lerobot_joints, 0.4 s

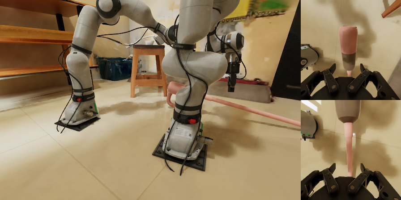R joints -12 -3 -10 -140 -13 125 -106, 373 -520 168, -25 -9 -96, 97 1 -25, 89. L joints -43 23 -16 -97 3 125 -148, 364 -267 244, 0 -13 -99, 100 -2 1, 89. Camera -586 -405 415, 86 39 -34, 41 -91 0
{"right_j1.pos": -12.5, "right_j2.pos": -2.8, "right_j3.pos": -10.4, "right_j4.pos": -139.6, "right_j5.pos": -13.4, "right_j6.pos": 124.5, "right_j7.pos": -105.7, "right_grip.pos": 100, "left_j1.pos": -43.4, "left_j2.pos": 22.9, "left_j3.pos": -15.9, "left_j4.pos": -96.5, "left_j5.pos": 2.5, "left_j6.pos": 125.1, "left_j7.pos": -148.3, "left_grip.pos": 100}

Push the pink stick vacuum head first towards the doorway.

{"right_j1.pos": -12.2, "right_j2.pos": -2.1, "right_j3.pos": -10.5, "right_j4.pos": -138.8, "right_j5.pos": -13.1, "right_j6.pos": 124.0, "right_j7.pos": -106.0, "right_grip.pos": 100, "left_j1.pos": -43.6, "left_j2.pos": 24.1, "left_j3.pos": -15.6, "left_j4.pos": -95.0, "left_j5.pos": 1.5, "left_j6.pos": 124.2, "left_j7.pos": -147.2, "left_grip.pos": 100}
